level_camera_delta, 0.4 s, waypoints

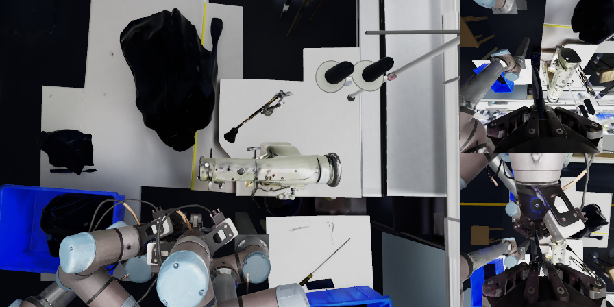R -63 753 -175, 0 100 0, 1 0 100, 9. L -98 841 -183, 70 71 0, 0 0 100, 7. Camera 1485, 2 100 4, 100 -2 0

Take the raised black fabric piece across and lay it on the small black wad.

R500491500500500500534 L500500500500500500493
